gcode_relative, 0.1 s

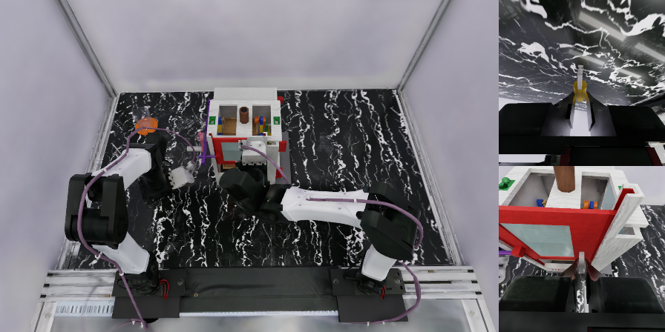R 297 9 183, 97 -2 -25, -1 -100 5, 10. L 253 338 43, 1 8 -100, -93 -37 -4, 20. Camera -183 11 959, 52 1 -86, 0 -100 -1

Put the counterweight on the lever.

T1 G91 G1 X0.0 Y0.0 Z0.0 A0.0 B0.0 C0.0 S0.0
T2 G91 G1 X10.4 Y-1.1 Z3.9 A-3.4 B-2.2 C1.0 S0.0
